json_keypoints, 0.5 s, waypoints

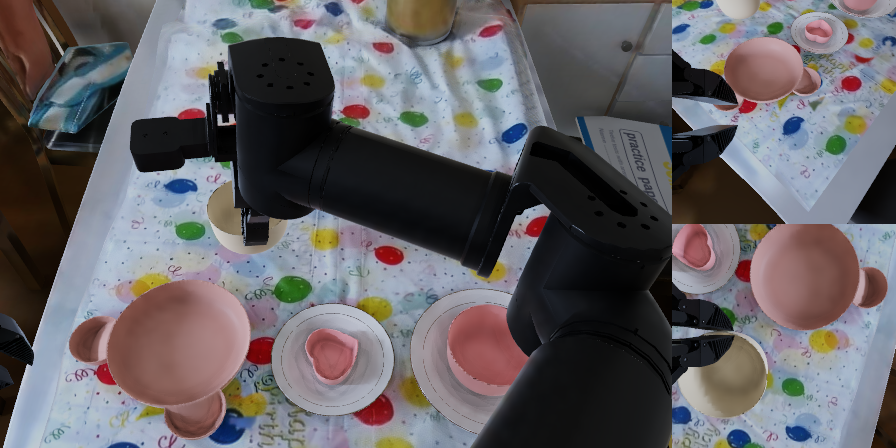R 488 -103 109, 4 13 -99, 98 19 6, 4. L 295 120 145, 15 -37 -92, -62 69 -38, 23. Camera 16 -203 699, 64 0 -77, 0 -100 0
{"right": {"points": [483.8, -118.9, 227.9, 476.5, -105.8, 108.2, 500.2, -101.1, 109.7]}, "left": {"points": [277.2, 164.5, 254.9, 281.7, 135.4, 136.6, 308.6, 105.4, 153.0]}}

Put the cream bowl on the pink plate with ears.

{"right": {"points": [353.3, -55.4, 227.9, 344.3, -43.8, 108.4, 362.3, -35.1, 109.5]}, "left": {"points": [277.4, 164.7, 255.0, 281.8, 135.6, 136.6, 309.0, 105.3, 153.2]}}
